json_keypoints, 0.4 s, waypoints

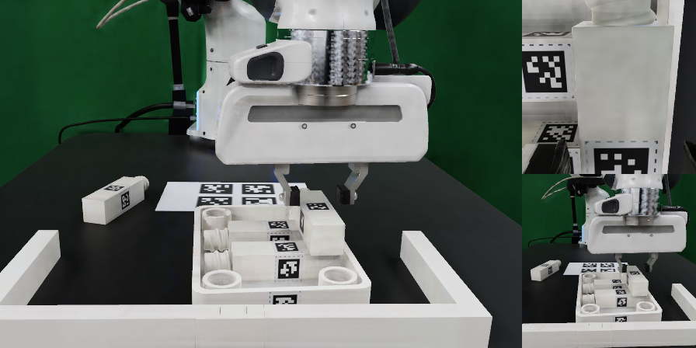R 530 49 77, 1 1 -100, 0 100 1, 39. Camera 1019 -65 239, -95 11 -28, 11 99 2
{"arm": {"points": [528.6, 48.2, 196.7, 530.2, 19.3, 76.6, 530.3, 78.6, 76.9]}}

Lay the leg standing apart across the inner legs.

{"arm": {"points": [421.7, -76.1, 226.1, 413.7, -112.7, 105.9, 429.4, -38.5, 106.2]}}
